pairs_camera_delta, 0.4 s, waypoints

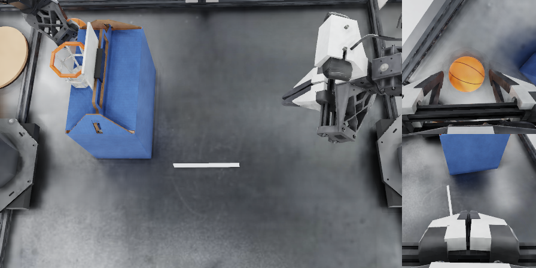R 142 -56 582, -65 11 75, 18 -94 29, 0. L -304 -251 861, 29 6 96, 64 73 -24, 79. Camera 781, -2 -30 -95

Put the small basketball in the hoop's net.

R: position x=+0 y=+0 z=+0 rotation rx=+0.0 ry=+0.0 rz=+0.1 | L: position x=+0 y=+3 z=+5 rotation rx=-0.6 ry=+0.0 rz=+0.1 grip=-8
